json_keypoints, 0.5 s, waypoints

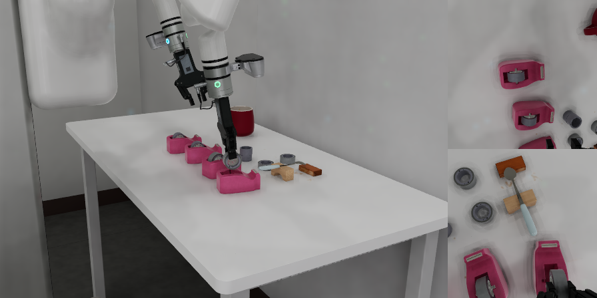R 317 -164 92, 16 -3 -99, -20 -98 0, 18. L 347 96 169, 23 -26 -94, 96 -9 26, 29. Camera -184 -1149 440, 42 86 -29, 90 -44 0
{"right": {"points": [297.6, -160.0, 210.5, 321.1, -145.6, 92.1, 313.4, -182.7, 92.2]}, "left": {"points": [318.7, 127.1, 281.2, 370.4, 94.3, 175.2, 323.2, 98.6, 162.2]}}

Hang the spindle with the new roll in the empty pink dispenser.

{"right": {"points": [297.6, -160.2, 210.4, 319.5, -154.5, 92.1, 315.4, -174.1, 92.1]}, "left": {"points": [314.0, 152.3, 267.4, 344.7, 116.2, 154.5, 313.8, 152.2, 144.9]}}
